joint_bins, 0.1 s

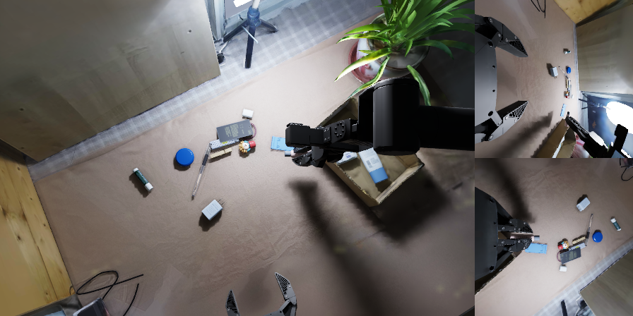R joints -60 -28 69 -93 -55 73 6, 474 -30 78, 16 30 -94, 87 -49 0, 16. L joints 59 15 2 -142 10 25 3, 260 223 91, 80 -11 -59, -13 -99 1, 108. Camera 365 207 994, 18 -10 -98, -46 -89 0

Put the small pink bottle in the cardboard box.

136 125 114 118 117 135 111 31 117 126 130 129 132 138 129 234
